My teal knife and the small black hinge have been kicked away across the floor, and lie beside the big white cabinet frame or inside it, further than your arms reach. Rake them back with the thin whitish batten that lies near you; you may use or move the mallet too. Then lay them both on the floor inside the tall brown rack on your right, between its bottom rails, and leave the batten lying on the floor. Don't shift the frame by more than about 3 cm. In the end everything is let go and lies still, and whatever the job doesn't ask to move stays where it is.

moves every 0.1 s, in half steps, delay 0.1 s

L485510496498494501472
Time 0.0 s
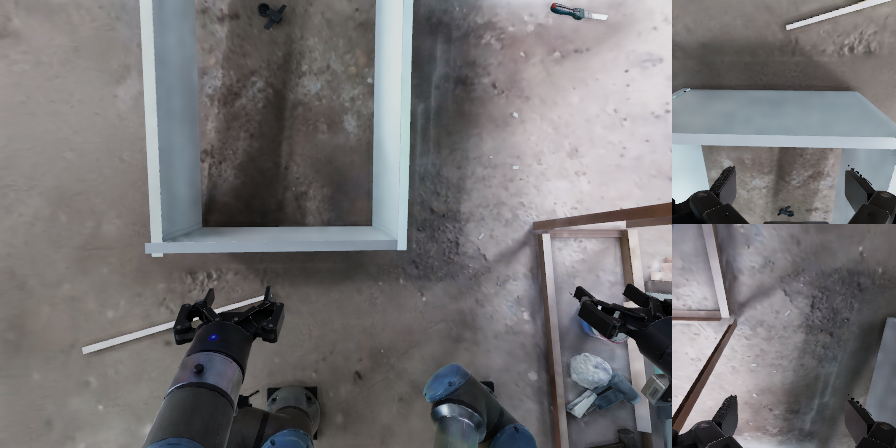C585 R622647233500588547400501498087 L466648233500588547400501500087

L471518489496488500472
L438538477491474500474
L418550468488464499490
L392568458486454498500
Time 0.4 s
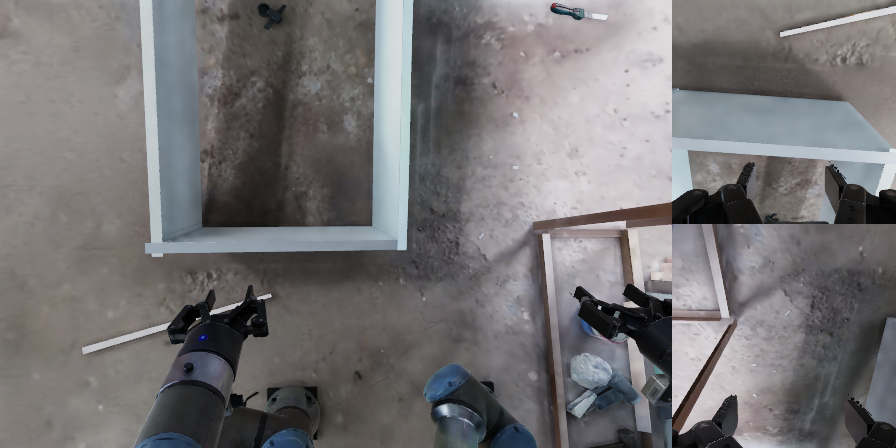C585 R622647233500588547400501498087 L459652230496590544401501490060

L381576454483450496500
L372582452482446495500
L373582451483444492500
L375582450485444491500
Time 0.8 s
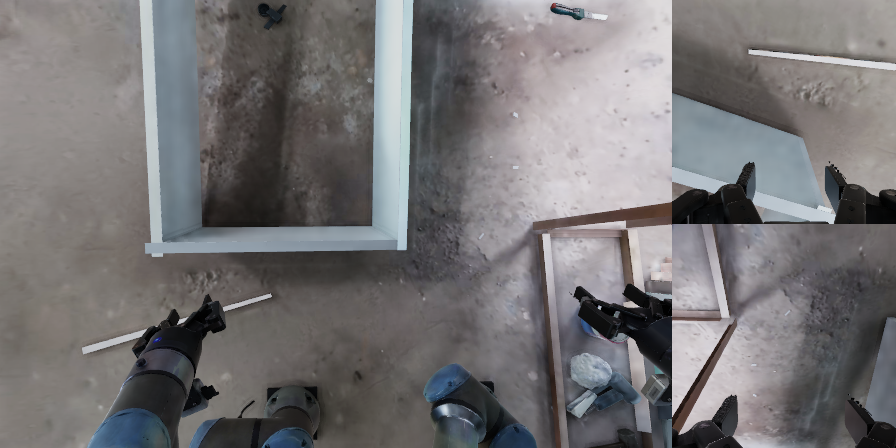C585 R622647233500588547400501498087 L438666222486594532409500459060

L376580447485446491500
L377580449487446490500
L374580448486446489500
L376582447490444487500
